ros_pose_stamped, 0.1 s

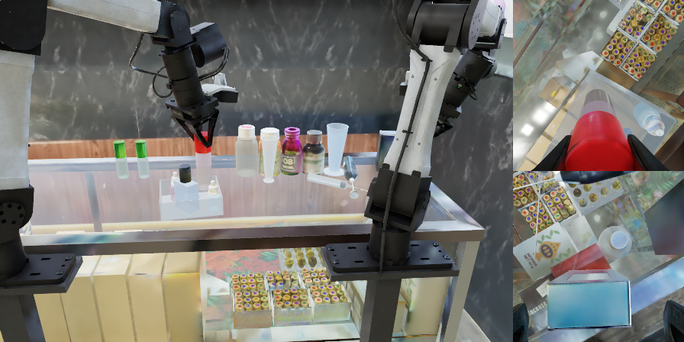R 280 -477 135, 19 38 -90, 89 -47 -1, 81. L 262 8 140, 17 -21 -96, -79 -61 -1, 34. Camera -561 -50 409, 92 -6 -39, -7 -100 0
right_pose: {position: {x: 0.2803, y: -0.4773, z: 0.1350}, orientation: {x: -0.836, y: -0.504, z: -0.186, w: 0.118}}
right_gripper: {position: 0.0808}
left_pose: {position: {x: 0.2615, y: 0.0078, z: 0.1395}, orientation: {x: 0.890, y: -0.436, z: 0.123, w: 0.055}}
left_gripper: {position: 0.0340}

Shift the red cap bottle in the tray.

right_pose: {position: {x: 0.2802, y: -0.4772, z: 0.1349}, orientation: {x: -0.836, y: -0.504, z: -0.186, w: 0.118}}
right_gripper: {position: 0.0818}
left_pose: {position: {x: 0.2613, y: 0.0064, z: 0.1374}, orientation: {x: 0.887, y: -0.441, z: 0.121, w: 0.059}}
left_gripper: {position: 0.0277}
